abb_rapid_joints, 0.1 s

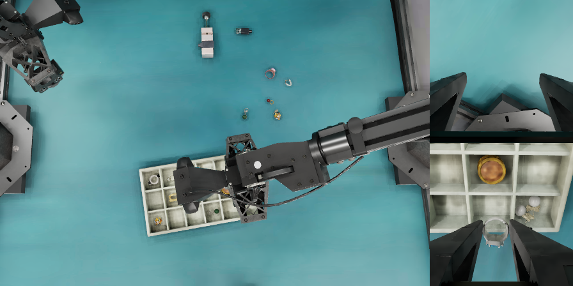R joints 11 19 11 0 60 3, -82 -66 56, 0 -2 -100, 99 15 0, 21. L joints 43 -22 49 0 64 7, 139 314 109, -1 1 -100, -81 -59 0, 63. Camera -152 -8 794, 20 0 -98, -2 -100 0
T_ROB_R: MoveAbsJ [10.9,19.5,11.3,-0.2,60.4,3.3], vmax, fine, tool0;
T_ROB_R: g_MoveTo 20.9;
T_ROB_L: MoveAbsJ [42.6,-22.2,48.8,-0.1,64.1,6.8], vmax, fine, tool0;
T_ROB_L: g_MoveTo 63.2;

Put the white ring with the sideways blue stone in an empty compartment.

T_ROB_R: MoveAbsJ [11.5,20.3,11.5,-0.3,59.2,3.8], vmax, fine, tool0;
T_ROB_R: g_MoveTo 10.5;
T_ROB_L: g_MoveTo 63.5;
